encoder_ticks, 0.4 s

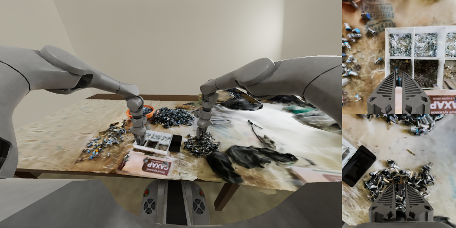R joints 18 -11 -144 -46 114 -63 22, 339 -209 54, 1 1 -100, 49 -87 0, 36. L joints -23 29 141 -72 -147 55 26, 282 258 35, 2 9 -100, -22 -97 -9, 21. Base. Camera -237 23 588, 87 1 -50, 1 -100 0
2255,1923,409,1519,3344,1329,2304,36,1782,2373,3653,1225,377,2670,2339,21,0,0,2048

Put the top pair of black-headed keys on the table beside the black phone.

2259,1914,411,1502,3350,1332,2285,30,1791,2382,3647,1253,428,2694,2283,20,0,0,2048
